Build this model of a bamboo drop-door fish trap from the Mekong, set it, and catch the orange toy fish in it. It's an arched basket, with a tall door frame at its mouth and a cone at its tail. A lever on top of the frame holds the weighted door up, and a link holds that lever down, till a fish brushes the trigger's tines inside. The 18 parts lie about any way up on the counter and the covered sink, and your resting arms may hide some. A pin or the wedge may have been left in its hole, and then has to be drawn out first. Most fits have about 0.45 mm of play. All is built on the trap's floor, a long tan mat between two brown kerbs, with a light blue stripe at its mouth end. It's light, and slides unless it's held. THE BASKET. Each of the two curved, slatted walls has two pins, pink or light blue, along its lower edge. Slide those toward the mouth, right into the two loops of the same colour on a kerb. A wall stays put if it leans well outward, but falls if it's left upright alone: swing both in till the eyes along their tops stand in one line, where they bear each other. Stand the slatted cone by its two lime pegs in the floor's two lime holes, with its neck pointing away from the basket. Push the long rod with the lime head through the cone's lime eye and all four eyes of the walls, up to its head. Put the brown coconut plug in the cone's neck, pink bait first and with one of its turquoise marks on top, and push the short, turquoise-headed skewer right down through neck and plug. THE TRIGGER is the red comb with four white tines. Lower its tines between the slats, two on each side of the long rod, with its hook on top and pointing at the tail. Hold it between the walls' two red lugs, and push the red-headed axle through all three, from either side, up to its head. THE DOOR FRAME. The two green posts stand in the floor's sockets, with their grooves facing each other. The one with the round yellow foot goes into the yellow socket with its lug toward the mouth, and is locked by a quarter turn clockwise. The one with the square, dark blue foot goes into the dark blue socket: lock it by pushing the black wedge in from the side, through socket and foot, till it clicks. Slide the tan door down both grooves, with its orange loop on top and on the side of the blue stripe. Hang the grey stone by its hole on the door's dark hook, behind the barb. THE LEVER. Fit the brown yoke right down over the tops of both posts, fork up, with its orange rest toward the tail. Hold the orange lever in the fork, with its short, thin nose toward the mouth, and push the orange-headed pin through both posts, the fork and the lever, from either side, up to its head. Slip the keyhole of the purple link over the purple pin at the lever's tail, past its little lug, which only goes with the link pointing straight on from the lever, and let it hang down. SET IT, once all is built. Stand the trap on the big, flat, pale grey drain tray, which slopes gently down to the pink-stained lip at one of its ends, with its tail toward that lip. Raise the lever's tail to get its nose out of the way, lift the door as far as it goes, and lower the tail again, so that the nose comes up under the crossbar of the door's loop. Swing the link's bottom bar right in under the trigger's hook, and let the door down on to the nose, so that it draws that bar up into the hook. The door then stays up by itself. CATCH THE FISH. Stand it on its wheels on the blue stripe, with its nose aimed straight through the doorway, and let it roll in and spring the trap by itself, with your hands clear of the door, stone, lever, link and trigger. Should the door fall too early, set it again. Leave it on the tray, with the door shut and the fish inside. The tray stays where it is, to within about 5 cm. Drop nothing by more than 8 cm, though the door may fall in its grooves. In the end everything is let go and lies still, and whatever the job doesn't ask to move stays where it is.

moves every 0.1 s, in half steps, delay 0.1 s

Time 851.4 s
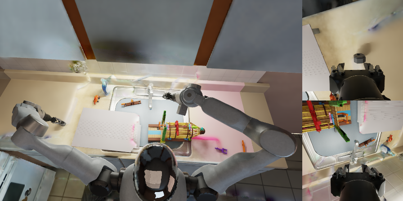C558 R522730400465579550410457505038e613649305 L339787383513596524404506528064e384662314

L480502502
L484502503
L484502501498498500500
L484502501498496500500
L484500503
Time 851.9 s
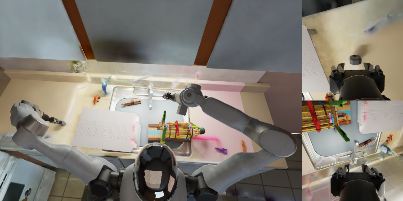C558 R522730400465579550410457505038e613649305 L335788383512597523403506525064e383664315

L492500501
hold
hold
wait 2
L503520506
L506540509
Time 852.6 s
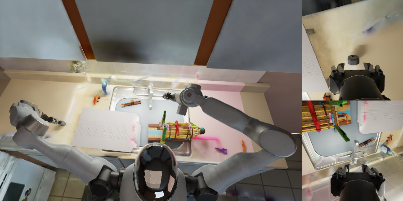C558 R522730400465579550410457505038e613649305 L334789383511597523403506524064e382666316

L507550507
L505542507
L504532509
L501522508
L501518506
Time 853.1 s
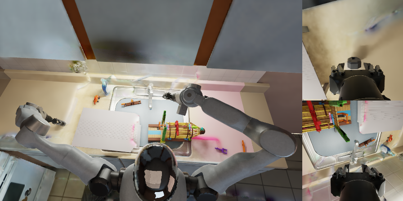C558 R522730400465579550410457505038e613649305 L335798385512597522403506524064e380671318

L501516506
L503516504
L501514504
L501514504
L501516506
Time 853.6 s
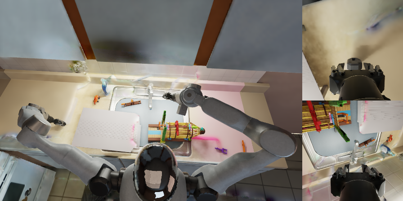C558 R522730400465579550410457505038e613649305 L336802386512597522403506524064e379673319

L501512504
L500506502
hold
L498500502502500502460
L498500502502500502460
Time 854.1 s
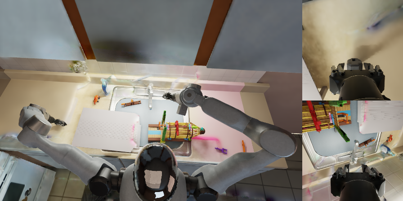C558 R522730400465579550410457505038e613649305 L336804387511597523403506524060e379674320

L502500498500500500460e505496507
L502500498500500500460e505496507
L500500498500500500460
L500500500500500500460
hold
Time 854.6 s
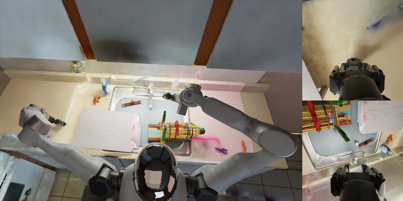C558 R522730400465579550410457505038e613649305 L336804387511597523403505524048e380673320

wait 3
R489500496506494499507 L500486500
R478498490514488497507 L500470500
R468500480518480497506 L507446503
R463498476522476496500 L513434504502500498490
R463498476522478496500 L529434501502502491490
R463500476522478496500 L540438496504502487490
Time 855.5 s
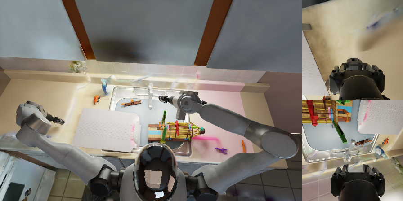C558 R515730397460573556409461486045e614650304 L338794386513596523403507525048e382667318

R470500481516484497500 L536452497504502489490
R474502481514486497500e497496494 L546460495504502487490e516472489
R472500483516484497500 L560464493505504483490e514472489
R472502479517482495500 L566462494505504483490
R481502487510488498500 L540478496502502489490
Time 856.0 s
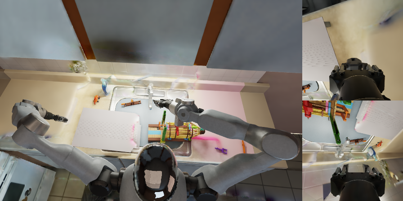C558 R508729394453565560412468466046e614650303 L350783385525593526405518527048e385660314

R481502485510488498500 L542478496504504489490
R477500488514486497500 L556470493505504485490
R472504481516484497500 L570464493505504481490
R481504487510490498500 L546476497504502487490
R481506485507488497500 L544476496504502487490
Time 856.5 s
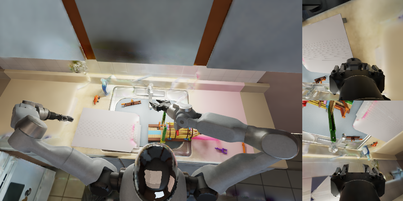C558 R503728391448558562416475453046e614650304 L363776383537588528409528531048e386656309

R475502486513486495500 L558468495505504483490
R472504481516484497500 L570462495506504480490
R481506483510488498500 L544476496504502489490
R483506485508488499500e490492502 L546476493504504487490
R475502486514486497500e486488503 L558468495505504483490
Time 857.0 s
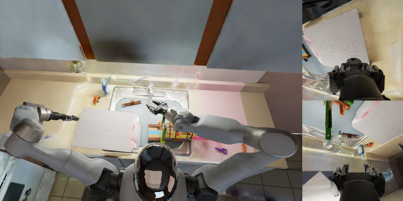C558 R497728388442553562421483441046e613650305 L376770382549582530414538534048e387653305

R473502485517484495500 L568464495505504481490
R481504487509490496500 L546476495504504487490
R483506487507490497500 L546476495504504487490
R477502484514486497500 L558468495505504485490
R472504481516482497500 L570464493505504481490
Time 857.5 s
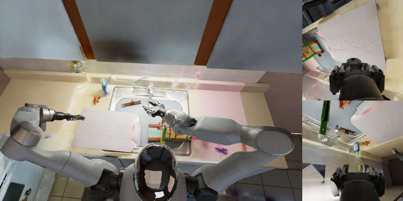C558 R491727386436547562428493431046e610648306 L389763380560574531421548538048e387652301

R481508485509488496500 L546476495504502487490
R484506489509490496500 L546476493504502487490e490502471
R477502486514486497500 L558468493505504483490e489502465
R472504483514484497500 L570464493505504481490
R481506487507490497500 L548476495504504487490
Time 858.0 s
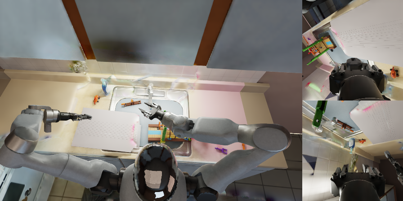C558 R485727383430541559437504422046e608647309 L403756379570564532429557542048e386651295

R481506487509490496500e481490506 L548474495504504487490
R477502484516484497500 L558466495505504483490e486510468
R474504481516482497500 L572462492506504478490e482512461
R484506489508490499500 L548474495504504487490
R482506489509490496500 L548476493504504487490
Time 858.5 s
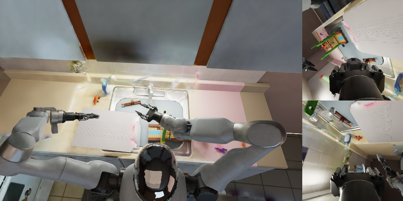C558 R480727380424536555447515417046e604646312 L416749377579553532439564546048e384652289

R475502486513486495500 L560468493505504483490
R473502485516484497500 L571462491504504479490e482518469
R484502493510490498500 L548474493504504487490e482520469
R484504493510490498500e477490506 L548474495506504487490
R477500488516486497500e473490509 L558466495505504483490
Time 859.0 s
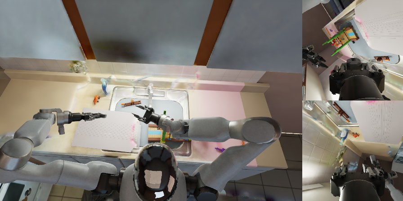C558 R474727377419532549457526413046e600645315 L428743376586541531449570550048e381655284

R473502485517484495500 L571462491505506481490
R482500493510490498500 L548474493504504487490
R482502493510490498500 L548474493504502487490e481524477
R478500490514486497500 L554470494505502485490e477530476
R475502488515486495500 L559466491505504483490
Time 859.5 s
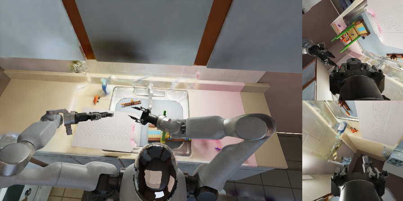C558 R469726374414528543469538413046e595644317 L442736374591529530459574553048e379658281

R485502495510492498500e504514520 L542478494504504489490
R484500493510492498500e510520522 L534480496504504491490
R482496493510490500500 L530480496502502491490
R482496493510490498500 L528482497502502491490e486520490
R487500494508492499500 L524486497503502493490e486522490
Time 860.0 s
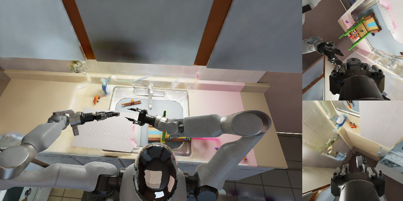C558 R464726372411526537478548415046e594645321 L451731373594519528467576556048e376662279

R489500494506494499500e507514515 L520488496501502494490
R493500497e513518514 L514490497
R491496498504496501500 L508492499
R489496496506494501500 L504494499
R489500496506492499500 L502496500
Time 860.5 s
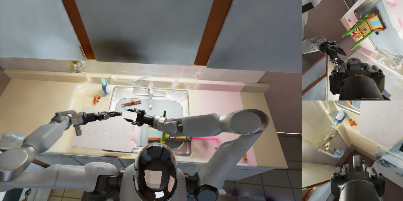C558 R461726370409525534483553417046e594647324 L454729372595516528470577557048e374664278

R489500496508492499500 Le493512493
R491500498506496499500e506512511 Le492514491
Re510512508
hold
hold
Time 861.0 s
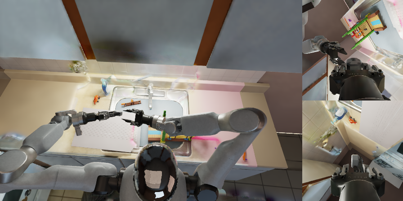C558 R459726369408525531488556418046e593649326 L454729372595516528470577557048e374666277

hold
R481504508
R466508513498498502500
R465510511
R472508511
R473506509e491520526
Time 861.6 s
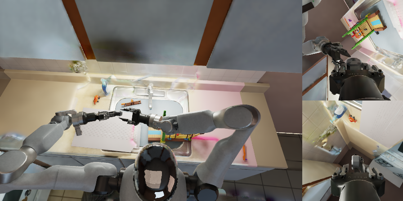C558 R454727371408524530487556418046e589650330 L454729372595516528470577557048e373666277

R477506506e497522525
R481504506
R485502505
R486504503
R487504505e501520518
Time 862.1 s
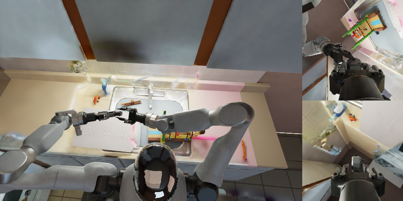C558 R449728373408524530487556418046e587653334 L454729372595516528470577557048e373666277

R487506505e504524520
R489502504
R494500501
hold
R498502498500498500460
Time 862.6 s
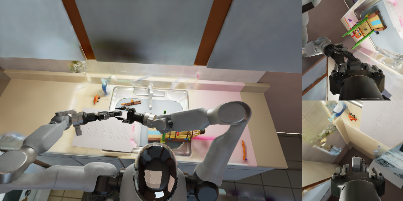C558 R447729374408524530487556418046e587656337 L454729372595516528470577557048e373666277

R498502498500498500460
R498502500500500500466
R500500502500500500474
R500500502500500500474
R500500502500500500474
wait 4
L500500500502500500518
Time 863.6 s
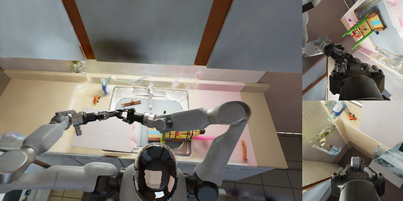C558 R447729374407524530488556418027e587656337 L454729373595516528470577557048e373666277

L500500500502500500518
L500500500500500500516
L498500502500500500506
hold
hold
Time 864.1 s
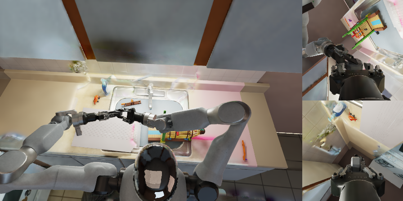C558 R447729374408524530488556418027e587656337 L455729372595516527471577557064e373666277

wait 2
R507500503492506501490
R511500506486514503490
R518500511481520506490
R520502510477522506490e521516502
R525504512475526507490
R524502510473526507490
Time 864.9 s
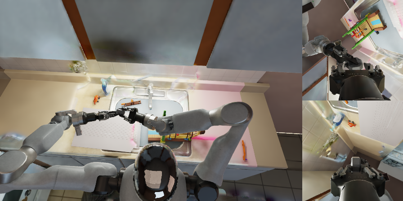C558 R451730377413526541472541413027e590658337 L454729373595516527471576557064e373666277

R522502510473526507490 L485498495
R523500514473526507490 L470496491
R523500512473526507490 L460496493496496501500e503498481
R525500512473526509490 L460494495494494499500e502500477
R523500512473526509490 L478496502489492498500
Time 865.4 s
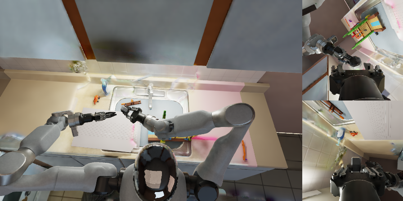C558 R458731381423533554448516416027e593660337 L449728371595516528471578556064e374665275

R523500514473526507490 L496500509483488497500
R523504514475526507490 L526502518475484497500
R523508516475526509490 L547506524471482495500
R523524516473526509490 L561506521468482494500
R524532518473528507490e488508512 L563510521468482494500
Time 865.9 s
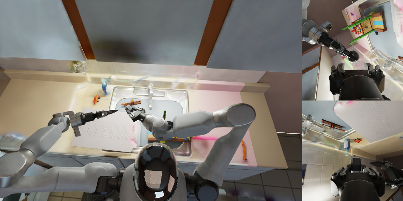C558 R465734384435543562429492430027e594663339 L452728376591519538467588535064e377661274

R524546518473528507490e485508515 L565510520469482496500
R519550515475526507490 L565508520469482496500
R523556516473526507490 L558512517467484496500
R521556516473526507490 L552518515465486497500
R521556516473528507490 L539524511465490498500
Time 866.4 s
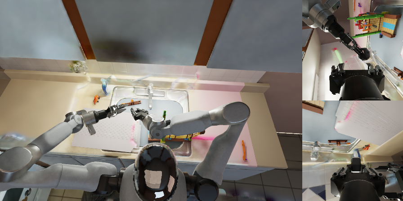C558 R472747388448556565415473455027e592667343 L466730384584527548468595502064e382653279

R521556514471528508490 L530528507465492500500
R521556516471526508490 L518534507464494503500
R522554518473526507490e497530517 L513536504462498503500
R524552518475528507490e497528515 L505538507462498503500e529480543
R524550518475526507490 L501536508464496503500e525486544
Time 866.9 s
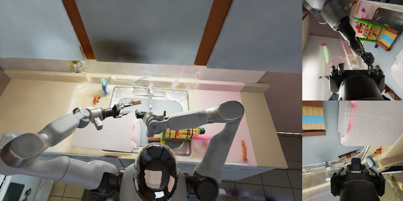C558 R478761391460569560410459486027e592676348 L472738386581542541469590469064e392645289

R517544513479522506490 L501534508464496501500
R515534515483518505490 L503536507464496503500
R508518509491510504490 L501538508462496503500e527494554
R503506506 L503538506462498503500e485522539
R498498502 L504534509464498501500
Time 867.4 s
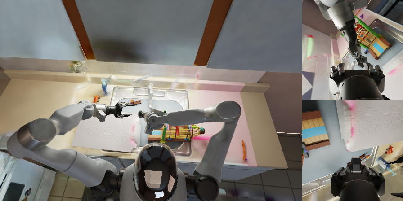C558 R482770393465576555411455506027e592682351 L473747387579555527470573438064e399641301

L504528509468498502500
L500520508480498502500e484522523
L499516506484498501500e479524518
L501516506482498499500
Re505516503 L503514506484498501500
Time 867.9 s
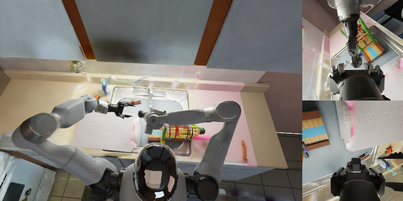C558 R482770393465576555411455506027e592682351 L473754388578560515472556422064e395648309

Re505518505 L501514504486498503500e478526512
L500514502486500503500e461538507
L503510506487500498500
L503510506488498500500
L498508502492498501500e474530503
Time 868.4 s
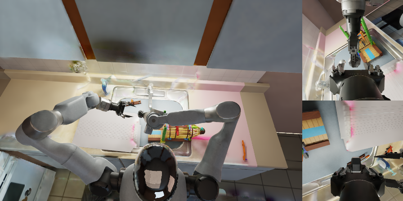C558 R482770393465576555411455506027e592684351 L474757389578562508472545415064e392653314

Le469528496
hold
hold
hold
hold
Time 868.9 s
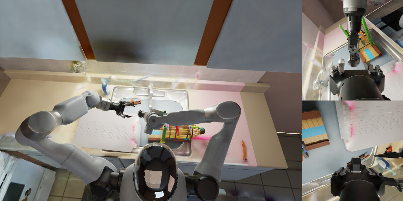C558 R482770393465576555411455506027e593684351 L474758389577563507472543414064e389656314

hold
L515512501
L527524503
L533528500e482536522
L528524499500504500500e473544517
L524516499
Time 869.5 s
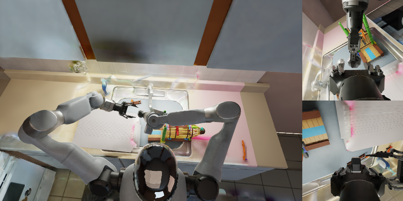C558 R482770393465576555411455506027e593684351 L478762390577563507472543414064e388659317

L515510501
L511510502e487522505
L513510502e483526505
L514510499
L512508500
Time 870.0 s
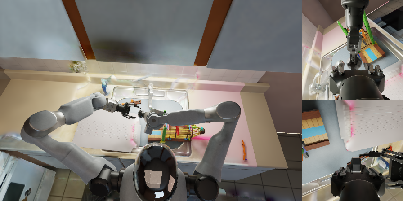C558 R482770393465576555411455506027e593684351 L482765390577563506471544415064e385665320

L510508500
L512508500e493516505
L508508499e488520502
L506504497
hold
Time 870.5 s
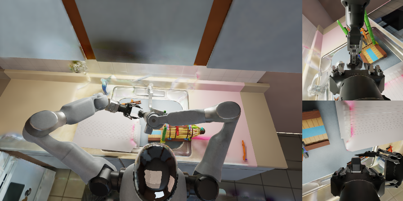C558 R482770393465576555411455506027e593684351 L484766390578563506471544415064e384667321

L502500498500500500460
L500500498498500500460
L500500498498500500460
L500500500500500500460
L502500500500500500460
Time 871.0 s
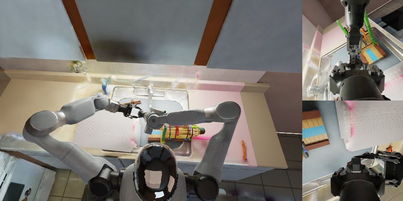C558 R482770394465576555411455506027e593684351 L484766390577563506471543415051e384668322

L500500500500500500460
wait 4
R500502500500500500519
R500500500500500500519
R500500500500500500517
R500502500500500500505
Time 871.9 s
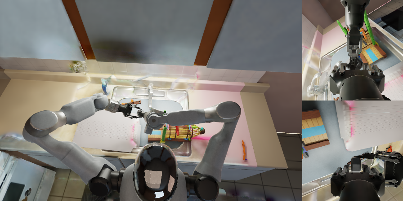C558 R482769394465576555411455506042e593684351 L484767390577563506471543415051e384668322

hold
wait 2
R504488491
R511478484
R521460474499498496500 L507504495493498497490
R531450468497498494500 L512510490485496495490
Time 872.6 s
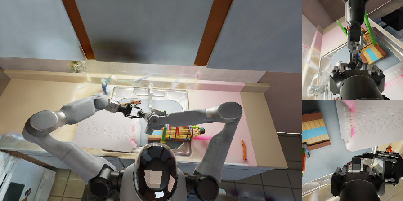C558 R483767391466576555411455506045e594683350 L485767390578563506472543414051e384668322

R539444468494496491500 L514514487478494494490
R548446473493496487500 L514514489478494492490e497522517
R539452482496498489500 L512510490482494493490e494522513
R544456484491496487500e522456463 L513510491482494493490
R553458480488494482500e521454459 L516510489478494494490
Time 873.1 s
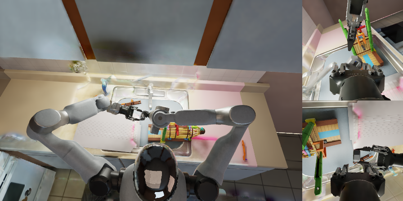C558 R493757383472583548407465506045e601675342 L488770386581558499478528407051e385671326

R557452491490496481500 L514514487478494494490
R555454488488496482493 L514514487480494492490
R559452487488496482493 L514514487478494492490
R555452490488496482495e503442453 L514514487478494494490
R559460489488496480500e496434448 L518516486474492493490
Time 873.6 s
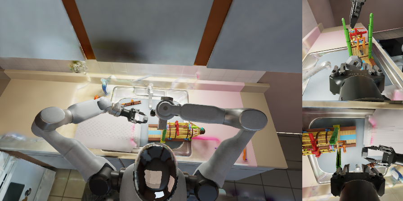C558 R508747377485592535402482504039e605667334 L492773382585552493485511402051e386675331

R568464491490496478500 L521518482470492490490
R544478496493496485500 L512514488480496494490
R527506505494498491500e485464474 L513514491480494494490
R532532506492498489500e477460478 L520514488473492489490
R527552513496500491500 L521522480472492491490
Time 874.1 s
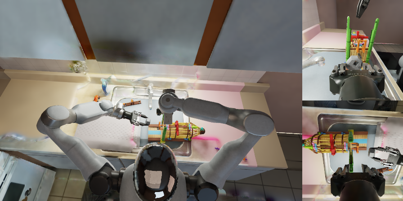C558 R519744376496596526400496501039e604657327 L497776379590542488491490401051e388680336

R512564518 L517518484474494493490
R504568511e479500516 L516510487478494492490
R504566509e476498515 L514514487478494492490
R504554511 L514514487480494492490
R501548508 L512514490483496495490
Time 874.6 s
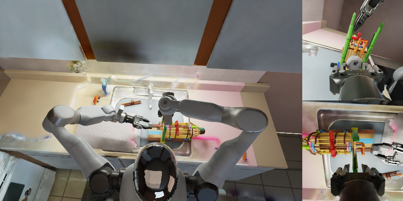C558 R522759380499597526400498502039e600656329 L501780374593532485496469405051e389687341

R501536504 L509508492487498496490
R501530504 L511506492487496494490
R499526504 L511508492485496495490
R500524502 L508508490487496496490
R501518504 L507506495491498496490
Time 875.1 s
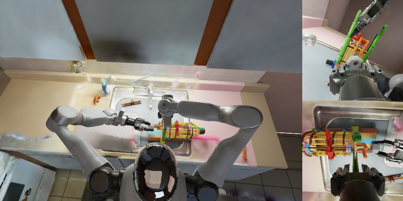C558 R522767382499597526400498502039e598658333 L504782372595526484497456410051e390692343

R500514502 L507504495491498496490e508506511
R498508502e490494502 L507506495489498498490e510506510
Re490492500 L507506495489498498490
L507508493489496496490
L507504495493498495490
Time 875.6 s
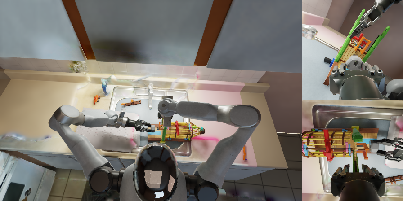C558 R522769382499597525400499502039e597659334 L506784370596522485498448414051e391694345

L504502497
hold
hold
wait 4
R500508502
R501516504
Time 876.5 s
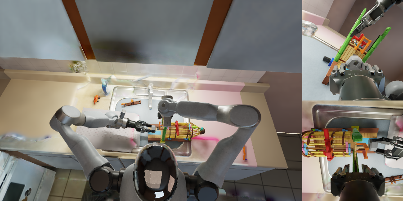C558 R522769382499597526400499501039e597659334 L506784370597520484498447416051e392696346

R501520504
R500514500
R500510500
R500512502
R503516504
